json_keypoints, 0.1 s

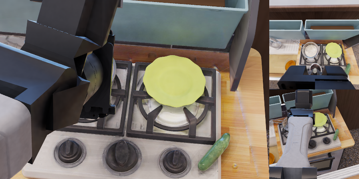R 298 -68 122, 66 1 -75, 1 -100 0, 11. Camera 9 -157 610, 54 5 -84, 10 -100 0
{"arm": {"points": [218.8, -68.9, 212.7, 297.7, -52.2, 122.5, 298.0, -83.6, 122.4]}}

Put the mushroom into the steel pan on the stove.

{"arm": {"points": [257.7, -55.9, 218.8, 334.1, -44.1, 126.4, 334.1, -64.1, 126.0]}}
